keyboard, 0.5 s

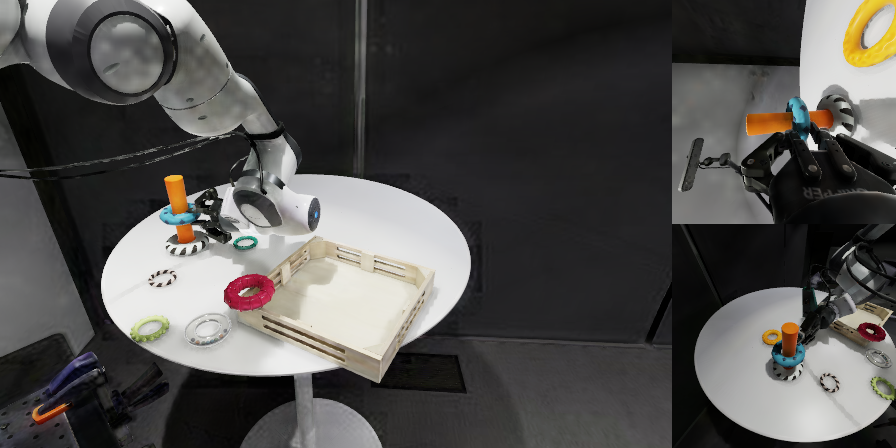R -345 433 845, -88 22 42, 19 98 -12, 28. Camera 528, 0 48 88, 100 1 0

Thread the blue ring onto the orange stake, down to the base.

> f19 s1 x28
